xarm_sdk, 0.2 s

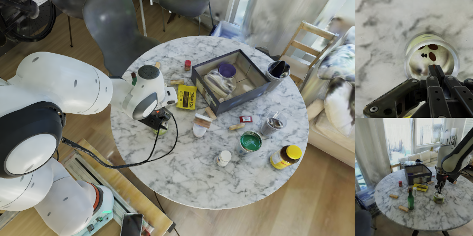R 429 31 85, 0 -1 -100, -16 99 -1, 6. Camera 161 -306 933, 35 29 -89, 64 -77 0
arm.set_servo_cartesian([429.5, 31.2, 85.1, -179.7, 0.0, -170.9])
arm.set_gripper_position(62)

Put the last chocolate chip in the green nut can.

arm.set_servo_cartesian([427.8, 30.3, 49.8, -179.8, -0.2, -171.0])
arm.set_gripper_position(0)
